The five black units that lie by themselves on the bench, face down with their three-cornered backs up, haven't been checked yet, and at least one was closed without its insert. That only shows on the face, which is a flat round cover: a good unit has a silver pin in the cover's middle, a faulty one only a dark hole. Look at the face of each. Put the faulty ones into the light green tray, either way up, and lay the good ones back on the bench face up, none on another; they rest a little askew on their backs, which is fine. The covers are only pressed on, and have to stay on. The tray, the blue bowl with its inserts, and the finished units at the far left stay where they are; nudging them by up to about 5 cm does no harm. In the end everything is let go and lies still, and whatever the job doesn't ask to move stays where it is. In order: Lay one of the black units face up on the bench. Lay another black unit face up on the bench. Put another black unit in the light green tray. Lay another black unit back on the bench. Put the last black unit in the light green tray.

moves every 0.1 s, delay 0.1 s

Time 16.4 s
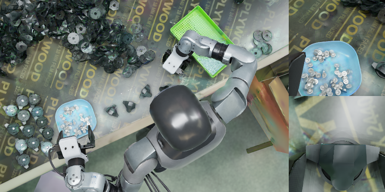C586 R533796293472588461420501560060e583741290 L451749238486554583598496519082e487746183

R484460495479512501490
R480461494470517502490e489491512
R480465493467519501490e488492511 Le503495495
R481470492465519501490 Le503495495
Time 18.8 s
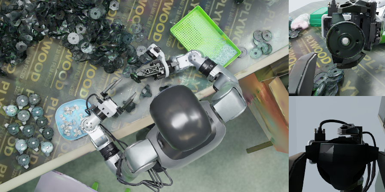C586 R498758278409472471472596498060e574757275 L493758273572497569568516429061e489762203

R500496499 L501497500
R500496500 L501498500
R500497500
hold
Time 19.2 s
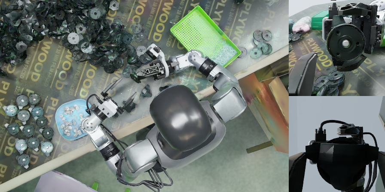C586 R498757278409471471470595497060e574757275 L494758273572495569569517429061e489762202

hold
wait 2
L505501506
L510501512499499499500
L513502516
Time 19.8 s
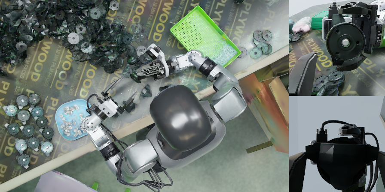C586 R498757278409471471470595497060e574757275 L495757274572494570569516430061e489762203

L514504517e499502506
L512503514e498501505
L511503511
L507502507
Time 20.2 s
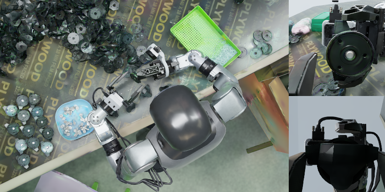C586 R498757278409471471470595497060e574757275 L499758279571495570570515430061e489762205

L505501505
L503501503499500500472
L502500503500499500472
L502501502500500500484
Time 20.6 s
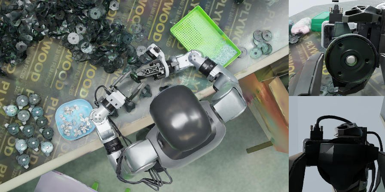C586 R498757278409471470470595497060e574757275 L500758280571495571570515431046e489763205

L502501501500500501488
R499500500501500500520 L502501501500501501488
R500500500501500500520 L502501501500501501488
R501501499500500500513
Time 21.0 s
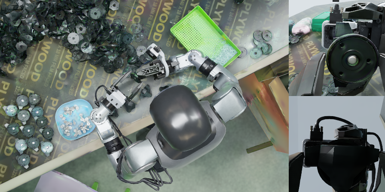C586 R498757279409471471470595498076e575757275 L500758280571495570570515430046e489763205

R502502500
R513506504 L489501493498500501490
R524510507 L479502486
R528514508 L468507484488498508490
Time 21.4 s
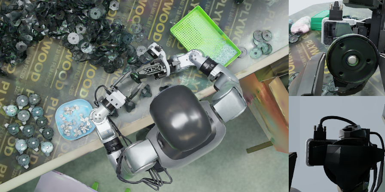C586 R501757280409470471469595498078e576756275 L498759278572498570569515429046e487761204

R527512507 L464511487480496515490
R517509504 L466515491472495521490
R508507501 L468517495470494522490
R503505500 L470521498469494524490
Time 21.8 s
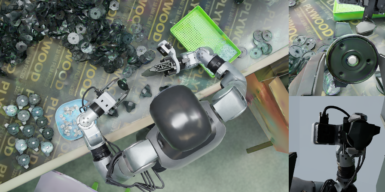C586 R508759282409469471469595498078e580755276 L487764274566534567568510428046e476754202

R502505500 L471524498469494524490
R502504499 L474528498468494524490
R502505499 L474532498467493524490
R502503499 L477535497469493523490
